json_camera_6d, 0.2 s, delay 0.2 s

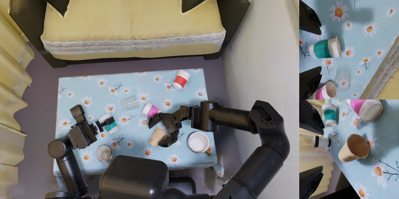R 16 181 1196, -61 55 56, 49 83 -28, 82. L -224 122 1244, 22 -11 97, 86 -46 -24, 82. Camera 1298, -1 -33 -94
{"right": {"position": [0.016, 0.181, 1.196], "rotation": [0.620, -0.104, 0.778, 0.490, 0.826, -0.280], "gripper": 0.082}, "left": {"position": [-0.224, 0.122, 1.244], "rotation": [-0.469, -0.883, 0.008, 0.855, -0.457, -0.245], "gripper": 0.082}}

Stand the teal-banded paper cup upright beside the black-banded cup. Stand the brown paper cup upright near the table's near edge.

{"right": {"position": [0.025, 0.181, 1.207], "rotation": [0.551, -0.216, 0.806, 0.649, 0.718, -0.251], "gripper": 0.082}, "left": {"position": [-0.213, 0.117, 1.248], "rotation": [-0.511, -0.844, 0.164, 0.847, -0.527, -0.074], "gripper": 0.082}}
